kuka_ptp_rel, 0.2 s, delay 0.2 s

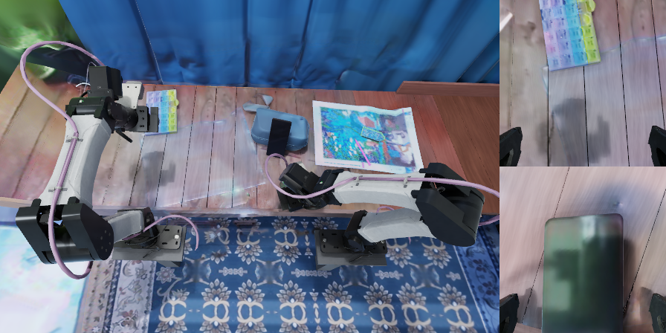R joints 58 72 25 -26 16 37, 154 -146 36, 38 11 -92, 32 -95 2, 90. L joints 6 64 61 -53 3 5, 288 328 229, 56 -1 -83, -1 -100 0, 89. Camera -189 20 854, 47 -1 -88, 2 -100 2

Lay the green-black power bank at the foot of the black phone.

R: PTP_REL {A1 -0.08, A2 1.04, A3 -0.60, A4 1.70, A5 -0.13, A6 -0.04}
L: GRIP(89.6)
